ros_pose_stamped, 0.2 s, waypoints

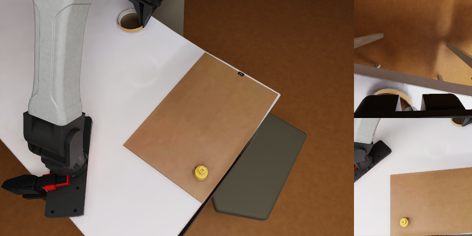R 143 355 17, -9 4 -99, 82 -57 -10, 4. Camera 194 -181 536, 3 45 -89, 100 -6 1
pose: {position: {x: 0.1433, y: 0.3553, z: 0.0174}, orientation: {x: -0.885, y: -0.464, z: 0.032, w: 0.039}}
gripper: {position: 0.0037}

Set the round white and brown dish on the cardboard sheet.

pose: {position: {x: 0.1433, y: 0.3553, z: 0.0374}, orientation: {x: -0.885, y: -0.464, z: 0.030, w: 0.042}}
gripper: {position: 0.0000}
